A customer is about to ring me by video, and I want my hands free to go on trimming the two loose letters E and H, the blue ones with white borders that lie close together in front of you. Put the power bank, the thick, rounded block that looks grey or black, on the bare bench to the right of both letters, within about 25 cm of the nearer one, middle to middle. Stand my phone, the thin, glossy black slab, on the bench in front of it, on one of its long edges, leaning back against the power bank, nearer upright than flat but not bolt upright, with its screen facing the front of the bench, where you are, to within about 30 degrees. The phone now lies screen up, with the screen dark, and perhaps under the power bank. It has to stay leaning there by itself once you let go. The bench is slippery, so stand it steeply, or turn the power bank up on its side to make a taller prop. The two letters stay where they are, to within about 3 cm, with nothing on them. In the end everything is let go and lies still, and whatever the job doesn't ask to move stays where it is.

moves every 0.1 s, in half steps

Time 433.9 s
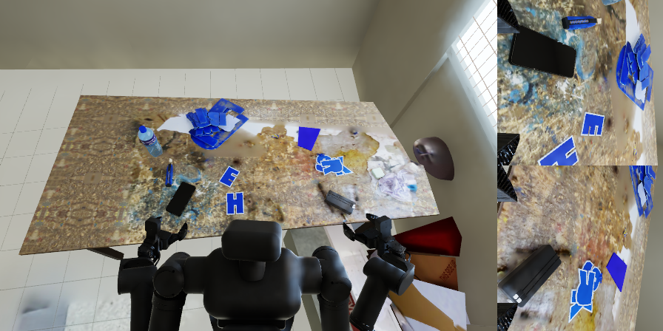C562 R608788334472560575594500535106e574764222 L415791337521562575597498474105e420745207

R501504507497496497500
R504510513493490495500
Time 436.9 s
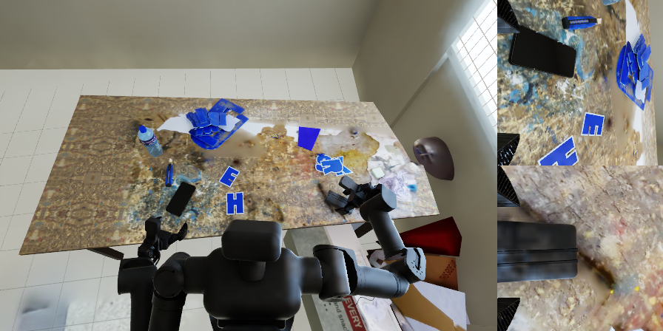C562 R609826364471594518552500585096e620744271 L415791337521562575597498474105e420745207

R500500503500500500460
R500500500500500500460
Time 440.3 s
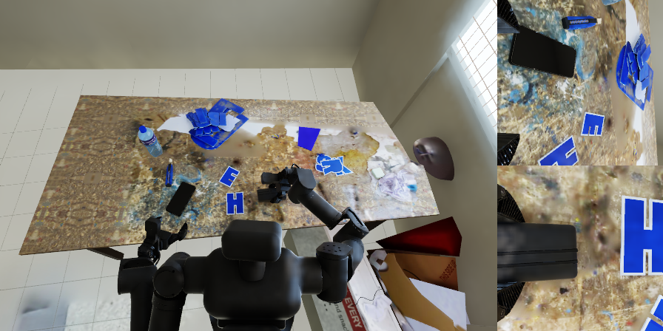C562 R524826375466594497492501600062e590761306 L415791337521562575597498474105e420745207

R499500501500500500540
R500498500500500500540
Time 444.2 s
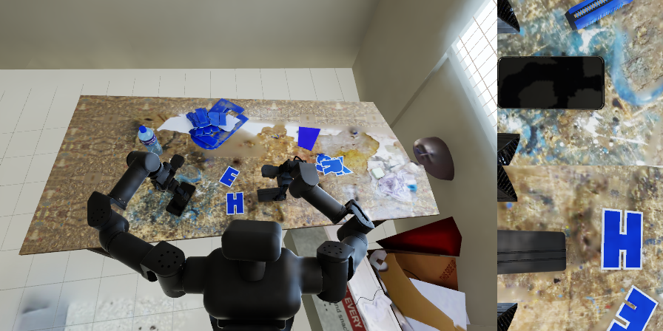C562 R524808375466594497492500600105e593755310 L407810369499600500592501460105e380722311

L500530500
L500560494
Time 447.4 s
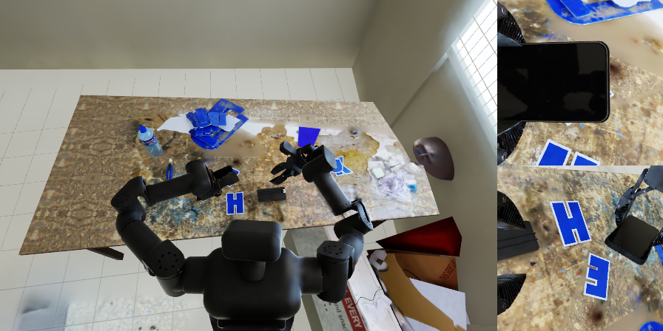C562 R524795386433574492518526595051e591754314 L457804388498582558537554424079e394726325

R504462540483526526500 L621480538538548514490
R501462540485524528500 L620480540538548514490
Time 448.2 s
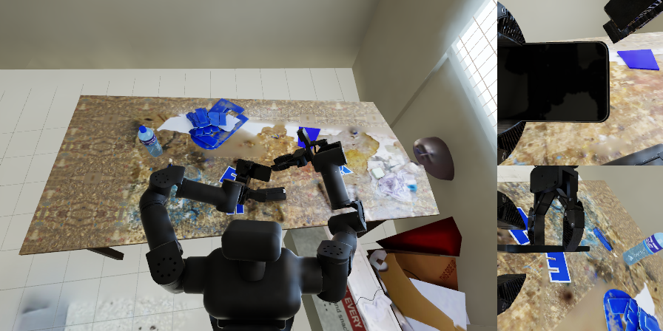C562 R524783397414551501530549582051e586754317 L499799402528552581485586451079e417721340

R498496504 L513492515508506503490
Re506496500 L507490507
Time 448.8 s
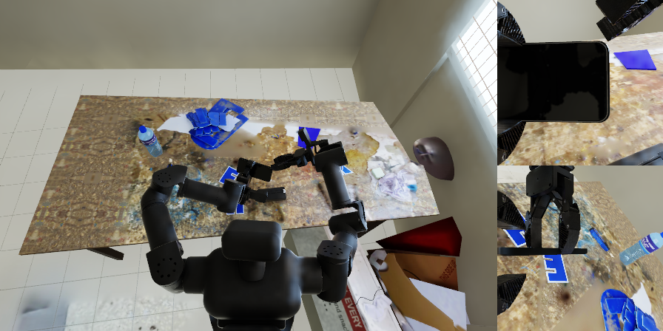C562 R524783397413550501530550581051e587753317 L500799402529550581483586453079e418720340

L501494504
L501494504
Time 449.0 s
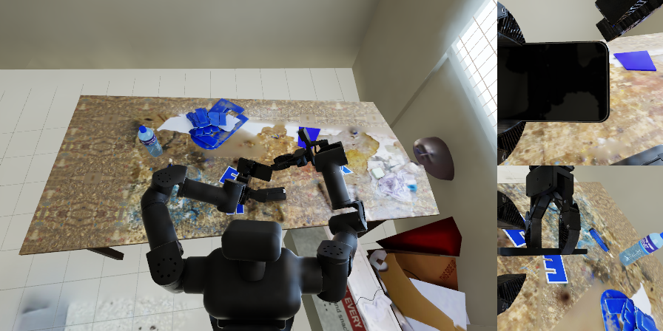C562 R524783397413549501530550581051e587753317 L500798403530550581483587453079e418720340

L500496503
hold
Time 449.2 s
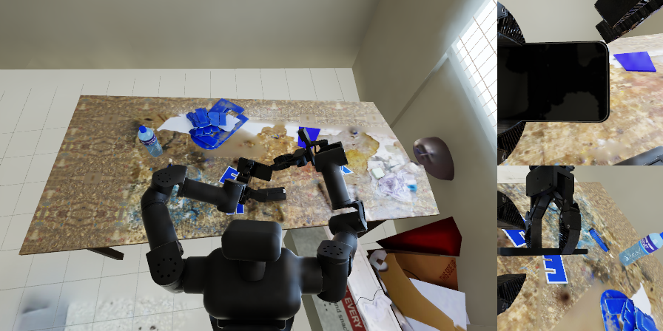C562 R524783397413549501530550581051e587753317 L501798403530550581483587453079e418720340

hold
hold
R493504501500500500487
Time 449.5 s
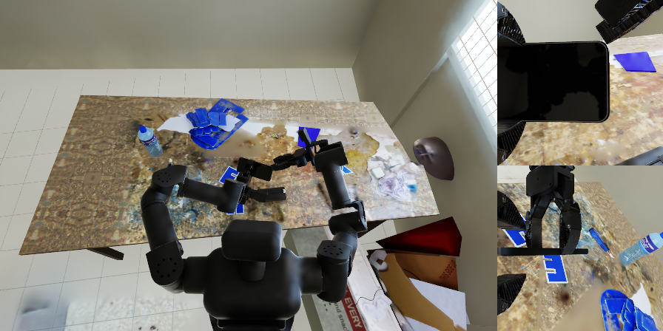C562 R524783397413549502530550581049e587753317 L501798403530550582483587453079e418720340

R484508501500500500487
R466518498500500500490
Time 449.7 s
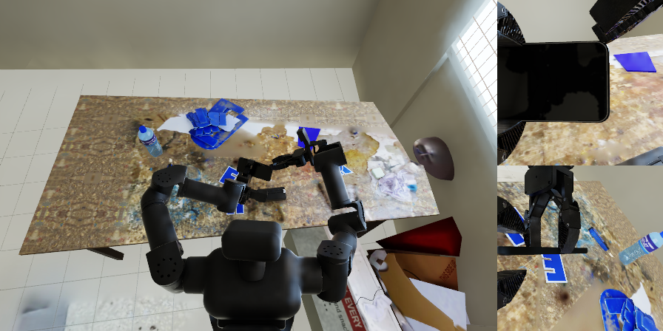C562 R522784398413550502530550581040e586754317 L500798403530550582483587453079e418720340

R453528499
R448532496
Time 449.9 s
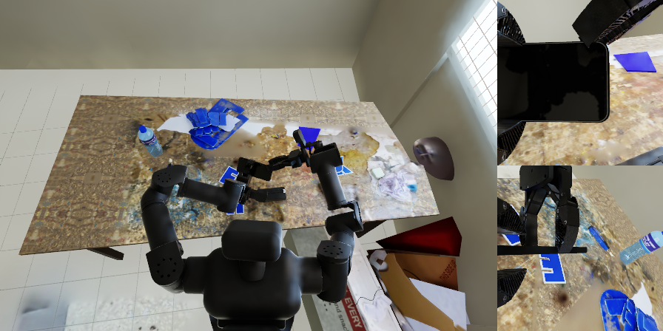C562 R517787398413550502530549581038e583755317 L500798403530550582483587453079e418720340

R451530496
R465522497
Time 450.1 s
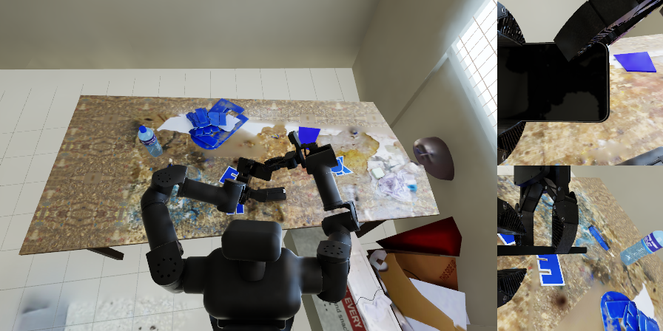C562 R514789398413550502530550581038e581757317 L500798403530550582483587453079e418720340

R479512498
R492506500500500500462
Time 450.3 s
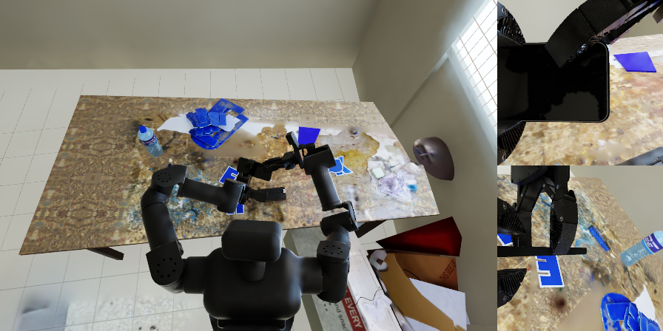C562 R512790398413549502530550581034e580757317 L500798403530550582483587453079e418720340

R496504498500500500462
R499504499500500500471
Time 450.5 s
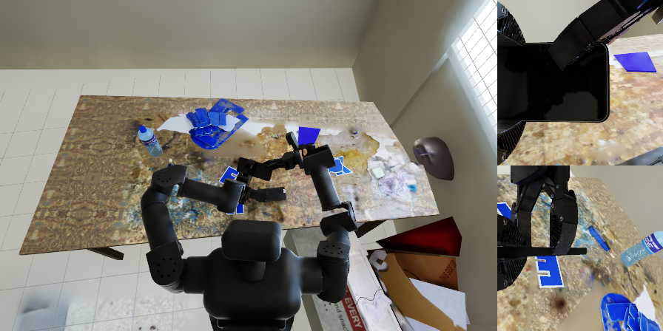C562 R511790398413549502530550581011e580757317 L500798403529550582483587453079e418720340

R499502499500500500490
R499502499499500499489
R499502499499500499489
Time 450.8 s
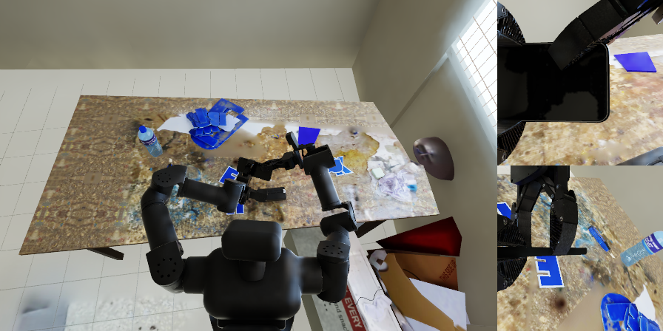C562 R511790398413549502530550581011e580757317 L500798403529550582483587453079e418720340

hold
hold
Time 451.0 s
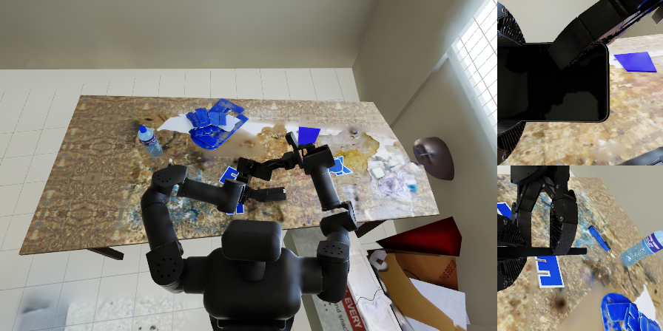C562 R511790398413550502530550581011e579757317 L500798403529550582483587453079e418720340

hold
hold
L500500500500500500527
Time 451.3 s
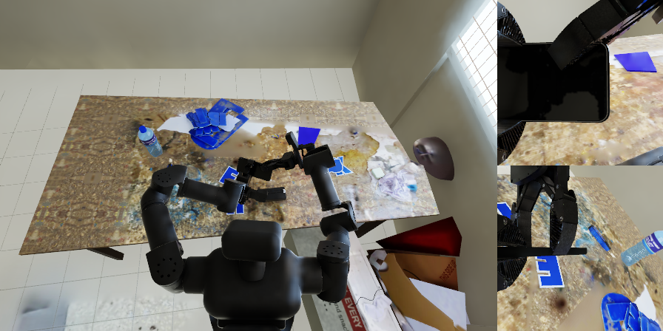C562 R511790398413550502530550581012e579757317 L500798403529550582483587453079e418720340

L500500500500500500527
L500498497500500500525
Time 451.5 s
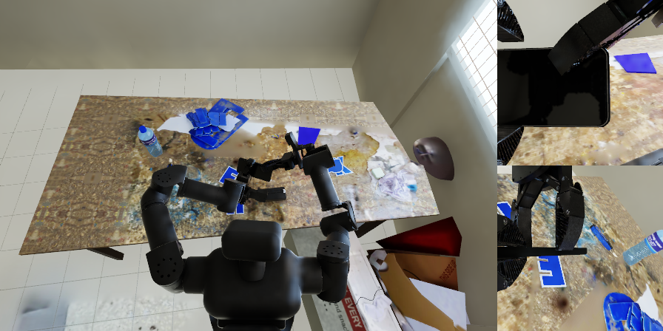C562 R511791397414551501531550581012e579757317 L501797403530549582483587454096e418720340

R500496503 L499498493499500501514
R500494503 L489490470
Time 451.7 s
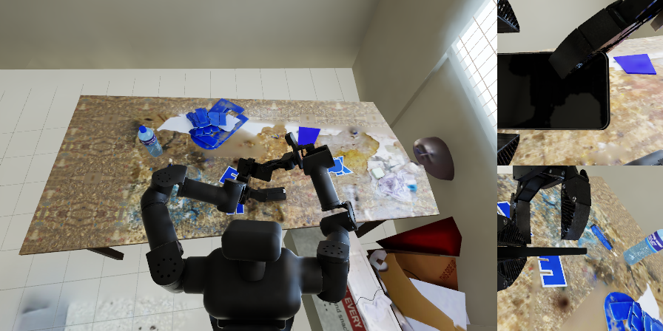C562 R511791397414551501531550581012e579757317 L501797403530549582483587454106e418720340

R499494501 L481480450
R509498483507492502490 L473484419
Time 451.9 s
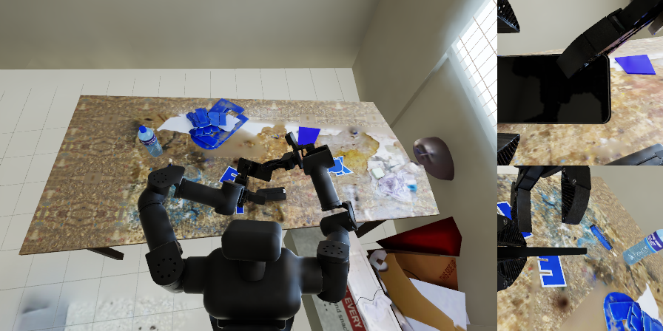C562 R511791397414550502531550581012e579757317 L498794399529549582483587454105e416719339

R523502466511486501490 L469492398
R544516438516480496490 L465510375
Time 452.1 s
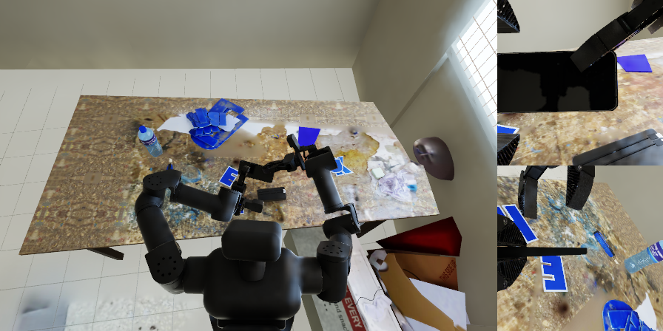C562 R514791393413550499524545586012e584758314 L494792387529548583483588455105e411724336

R553520419520472495490 L465516370
R559522411520470495490 L465520367494502500500
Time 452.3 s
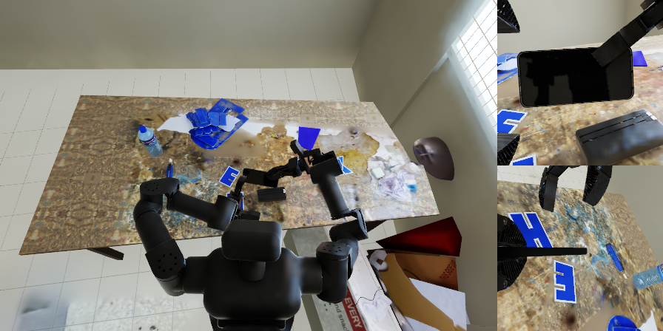C562 R520792385414551493516538591011e590760308 L490792375529548583483588455105e408731333

R559522411520470495490 L465520370493502498500
R559522411521470497490 L472512404
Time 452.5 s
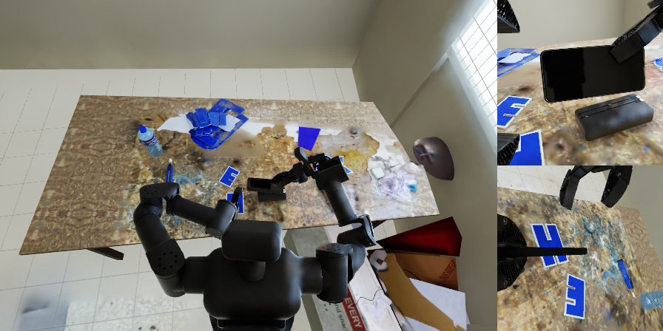C562 R525794376416553488506530595012e596760301 L487793363530548582484588455105e407734331

R559524411521470497490 L478514431
R547540433516478496490 L489512464e501504499
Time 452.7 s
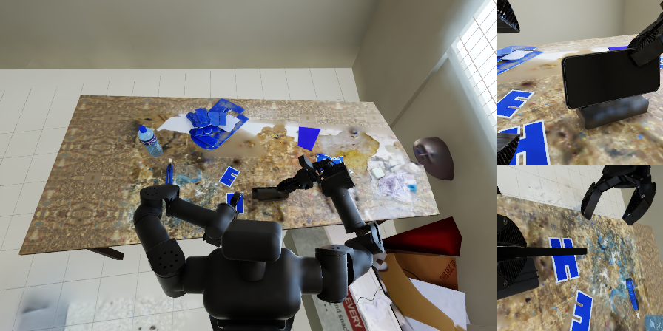C562 R531796368418555484496523597011e600760295 L485793358530549582484587454105e406736330

R533554453510486496490e530492465 L494514484
R517566480503494497490e510498488 L499506496
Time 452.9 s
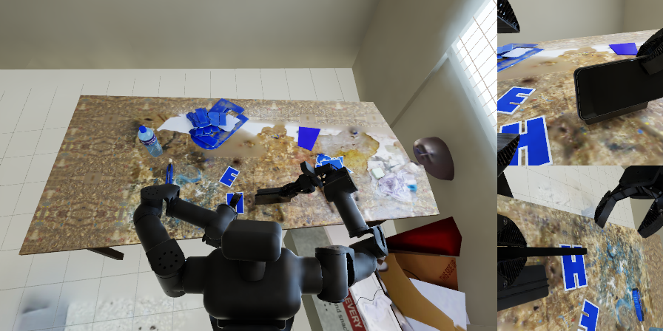C562 R533800365419556483492520598011e602759292 L485794358530549582484587454105e406735330

R510574499 L500506494
R499556514 L499506493
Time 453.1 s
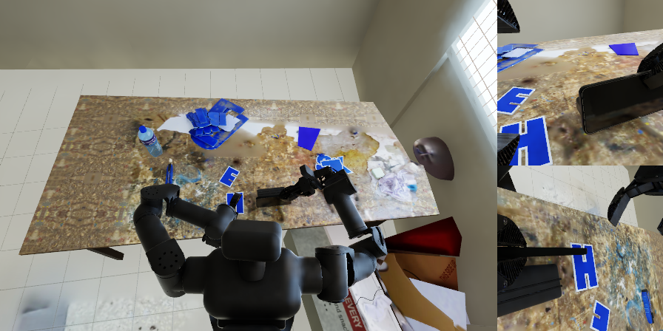C562 R534808365420556482492520598011e601760293 L485794358530549582483587454105e406735330

R498536521 L499506493
R499518523 L499506496e504490507
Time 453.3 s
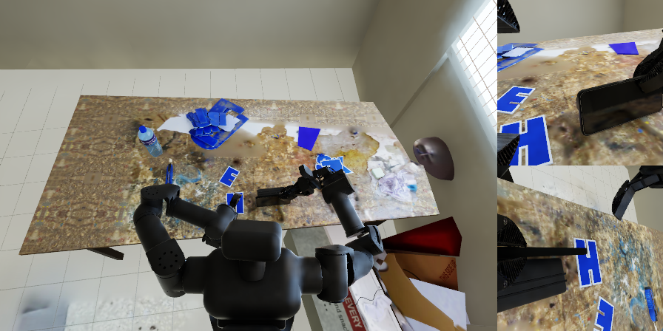C562 R533811367419556482492520598012e599761295 L485794357530550582483587453105e407735330

R499512517 L500504497e504488507
R501506510
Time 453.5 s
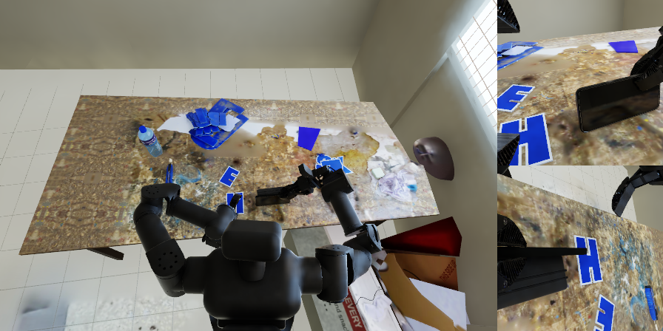C562 R533812368419556481492520598012e598761296 L485794357530550581483587453105e407734331

R501504507e507488510
R501504504e510488508
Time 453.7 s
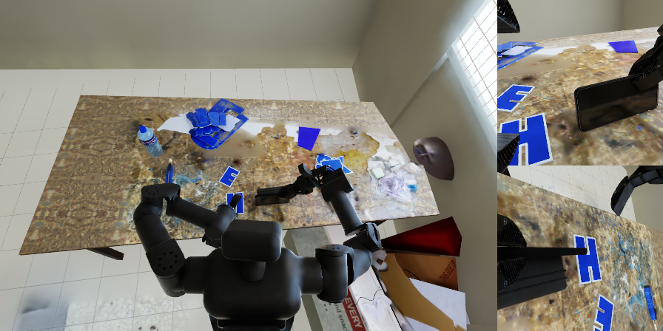C562 R533812368419556481492520598012e599760297 L485794357530550581483587453105e407734331

R506504503
R504504502
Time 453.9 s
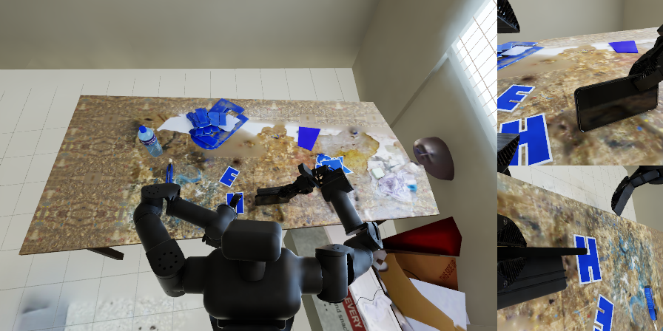C562 R533812369419556481491520598012e599760297 L485794357530550581483587453105e407734331

R504504502
R504504502
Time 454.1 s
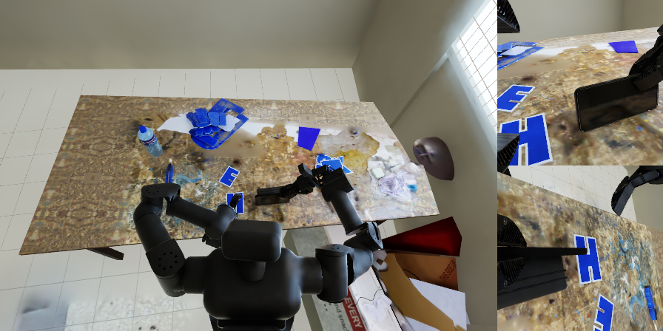C562 R533812369419556481491520598012e599760297 L485794357530550581483587453105e407734331

R504504502
R504504502
R503504500
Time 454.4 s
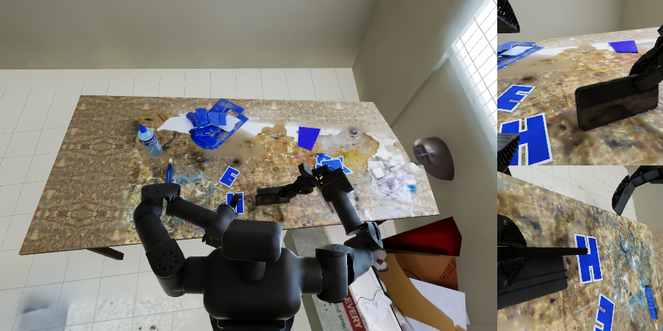C562 R533812369419556482492520598012e599760297 L485794357530550581483587453105e407734331

hold
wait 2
R500502500500500500531
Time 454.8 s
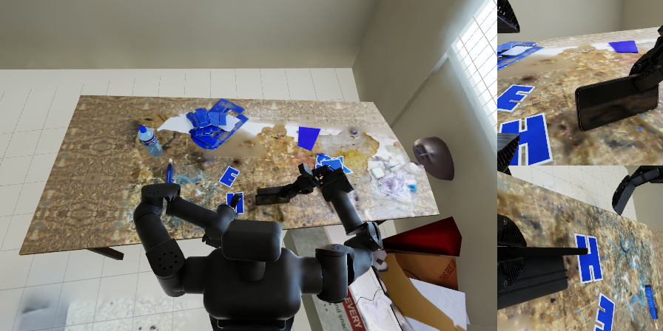C562 R533812369419556482492520598013e599760297 L485794357530550581483587453105e407734331

R500500500500500500531
R499498499500498500527 Le496516490
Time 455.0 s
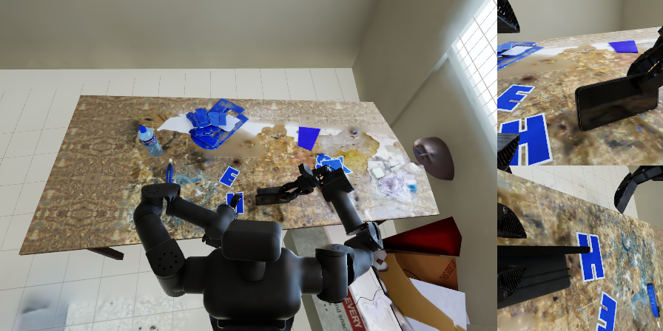C562 R534813369420557482493520598035e599760297 L485794357530550581483587453105e407734331

R496496498500498503511 Le496516490
R496496498
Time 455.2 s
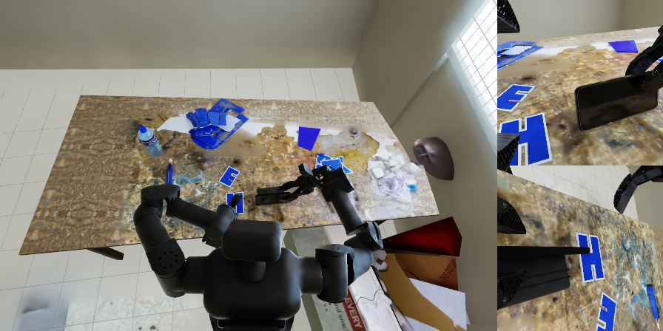C562 R534813369420557482492520598041e599759297 L485795357530550581483587453105e407735330

hold
hold
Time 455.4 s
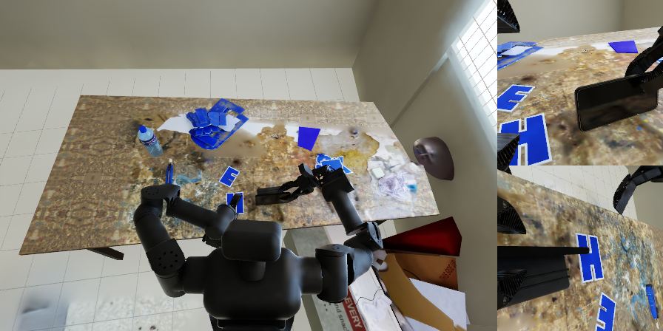C562 R534812369419556482492520598041e599760297 L485794357530550581483587453105e407735330

hold
R506488503
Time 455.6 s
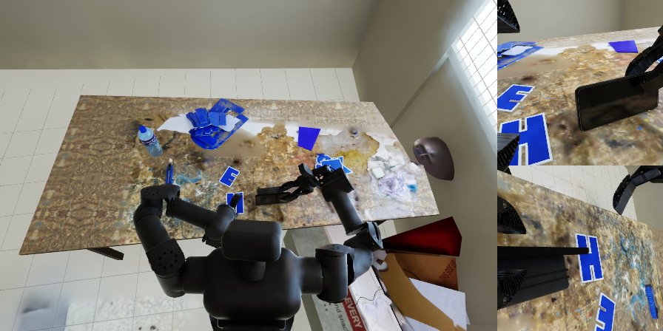C562 R533812369419556481492520598041e599759297 L485794357530550581483587453105e406736330

R513478505
R528458513
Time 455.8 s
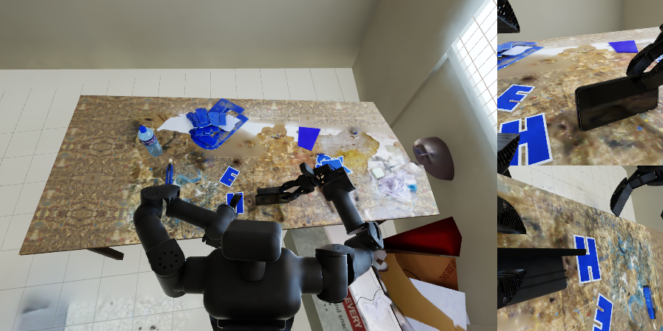C562 R534810369419556481491520598041e600759297 L485794357530550581483587453105e406736330

R537442517
R551426524
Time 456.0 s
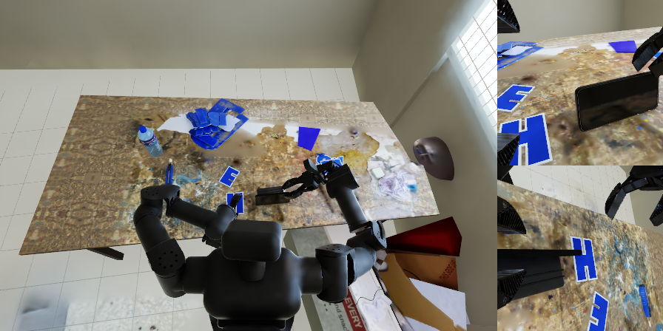C562 R539803370419555481491521597041e602756298 L485794357530550581483587453105e406736330

R555420525e535454514
R548436523e532456514
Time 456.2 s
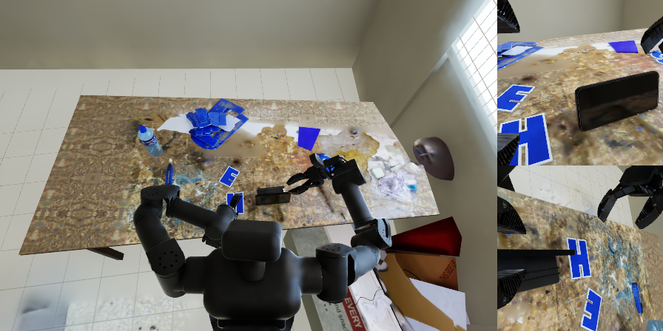C562 R544795373419555481491520598041e605752300 L485794357530550581483587453105e406736330

R539456516
R518480505
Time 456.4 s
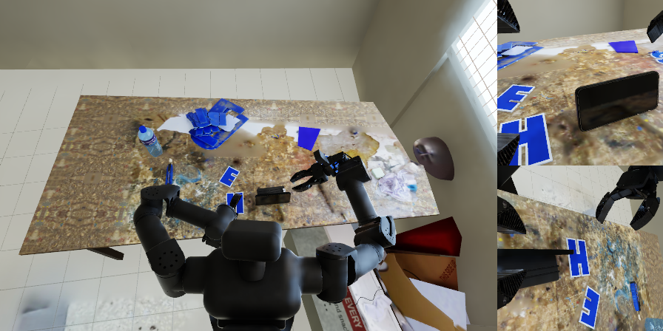C562 R546792374419556481491520598041e607750300 L485794357530550581483587453105e406736330

R507494505
hold
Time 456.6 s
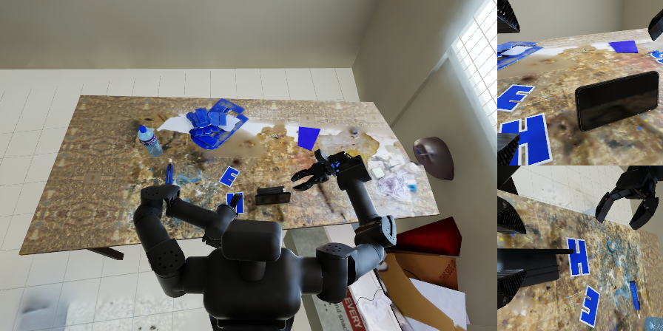C562 R547791374419556482492520598041e607749301 L485794357530550581483587453105e406736330

hold
hold
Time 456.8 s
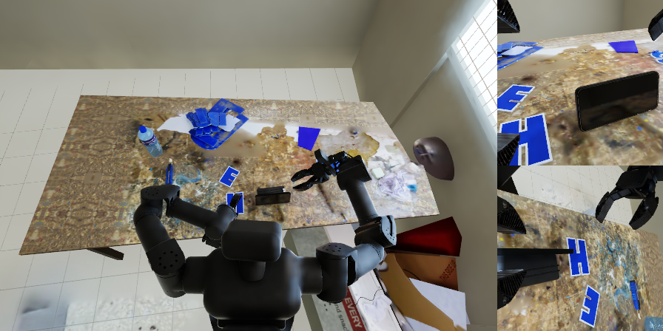C562 R547791374419556482492520598041e607749301 L485794357530550581483587453105e406736330

hold
hold
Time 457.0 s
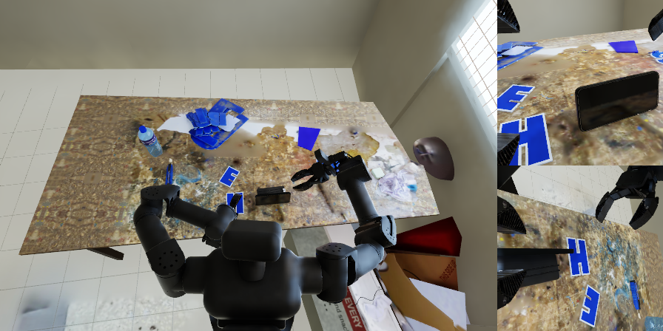C562 R547791374419556482492520598041e607749301 L485794357530550581483587453105e406736330

hold
hold
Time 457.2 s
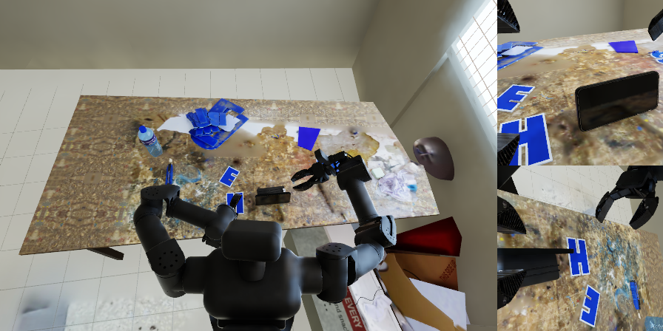C562 R547791374419556482492520598041e607749301 L485794357530550581483587453105e406736330

hold
hold
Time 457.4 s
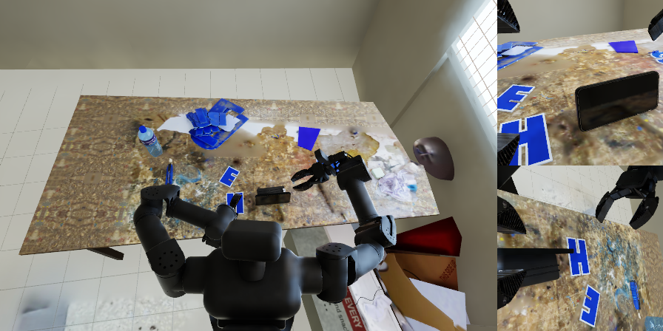C562 R547791374419556482492520598041e607749301 L485794357530550581483587453105e406736330

hold
hold
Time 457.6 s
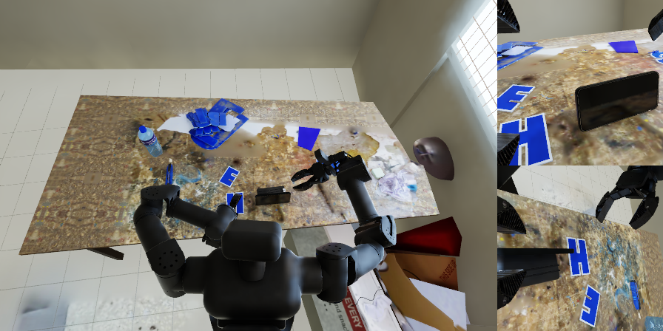C562 R547791374419556482492520598041e607749301 L485794357530550581483587453105e406736330

done
